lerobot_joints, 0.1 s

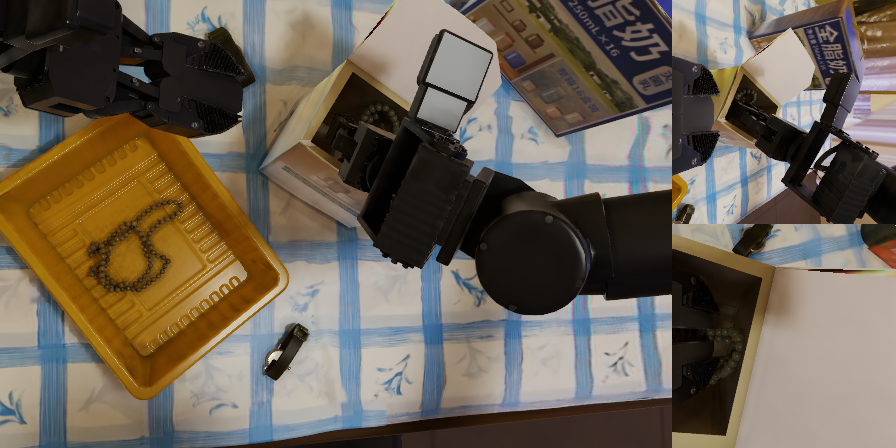R joints 77 -156 -52 -119 -160 -34 -64, 445 -72 139, 40 -14 -91, -33 -94 0, 12. L joints -45 54 -42 -99 38 19 -70, 444 99 277, -7 -88 -46, -100 8 1, 0. Camera 300 191 852, 6 -31 -95, -2 -95 31
{"right_j1.pos": 76.9, "right_j2.pos": -156.4, "right_j3.pos": -52.3, "right_j4.pos": -118.6, "right_j5.pos": -159.6, "right_j6.pos": -34.1, "right_j7.pos": -64.2, "right_grip.pos": 14, "left_j1.pos": -44.9, "left_j2.pos": 53.8, "left_j3.pos": -42.4, "left_j4.pos": -99.0, "left_j5.pos": 37.6, "left_j6.pos": 19.3, "left_j7.pos": -69.6, "left_grip.pos": 0}

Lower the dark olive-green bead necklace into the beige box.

{"right_j1.pos": 77.3, "right_j2.pos": -155.9, "right_j3.pos": -52.7, "right_j4.pos": -118.6, "right_j5.pos": -159.2, "right_j6.pos": -33.8, "right_j7.pos": -64.7, "right_grip.pos": 0, "left_j1.pos": -44.9, "left_j2.pos": 53.8, "left_j3.pos": -42.4, "left_j4.pos": -99.0, "left_j5.pos": 37.6, "left_j6.pos": 19.3, "left_j7.pos": -69.6, "left_grip.pos": 0}
